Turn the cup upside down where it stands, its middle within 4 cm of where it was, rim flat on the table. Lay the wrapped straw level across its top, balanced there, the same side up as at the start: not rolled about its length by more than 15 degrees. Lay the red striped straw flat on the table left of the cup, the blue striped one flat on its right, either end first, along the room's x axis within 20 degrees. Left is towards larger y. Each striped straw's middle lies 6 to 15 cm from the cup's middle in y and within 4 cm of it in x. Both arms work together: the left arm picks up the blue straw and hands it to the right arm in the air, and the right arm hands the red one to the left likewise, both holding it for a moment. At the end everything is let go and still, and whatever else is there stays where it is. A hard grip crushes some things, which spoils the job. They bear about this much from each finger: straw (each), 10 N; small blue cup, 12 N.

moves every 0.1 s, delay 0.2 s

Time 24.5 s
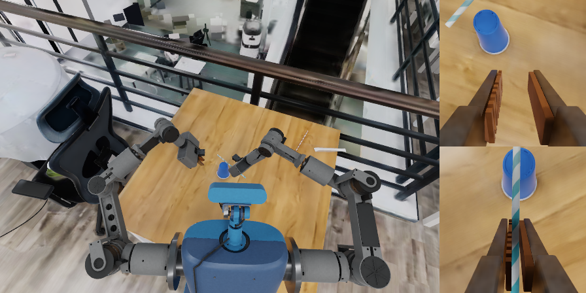C555 R517745387471592528579505561005 L478738392546589499496501400017

R512533497506540502500
R512541496508540503500
R512545495508536504500
R509547495508532504500
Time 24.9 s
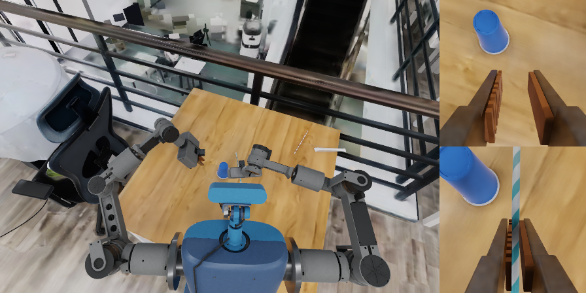C555 R523755386494589546600505502005 L478738392546589499496501400017

R506541496505520502500
R502535497502508501500
R501526499501503501500
R500519499
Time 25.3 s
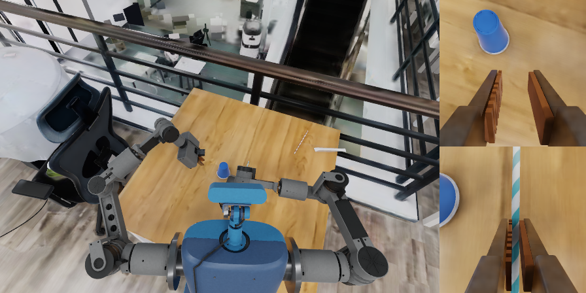C555 R526773384510584554593512465005 L478738392546589499496501400017

R500512500
R500508500
R500503500500500500513
R500501500500500500513
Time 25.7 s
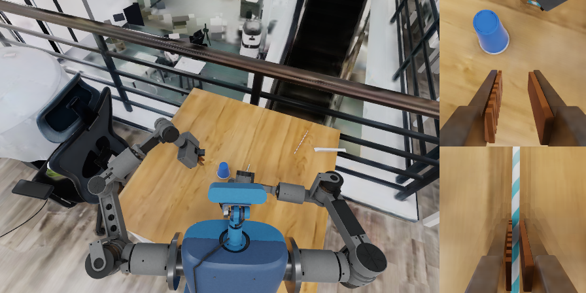C555 R526780384510584554592512463005 L478738392546589499496501400017

hold
hold
hold
hold
